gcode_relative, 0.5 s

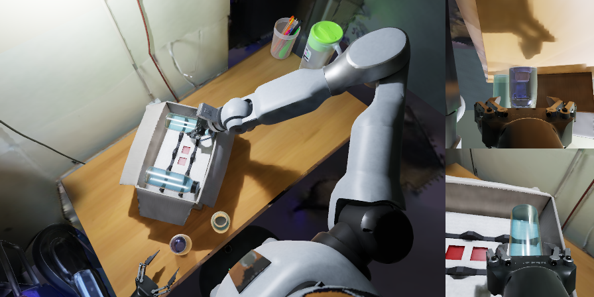R 570 -164 168, 63 25 -73, 58 -78 23, 72. L 233 185 68, 25 -95 -20, 97 25 0, 91. Camera 147 11 963, 30 -25 -92, -63 -77 0

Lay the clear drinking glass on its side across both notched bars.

T1 G91 G1 X-23.9 Y-9.4 Z39.0 A0.0 B0.0 C0.0 S71.1
T2 G91 G1 X0.0 Y0.0 Z0.0 A0.0 B0.0 C0.0 S91.7
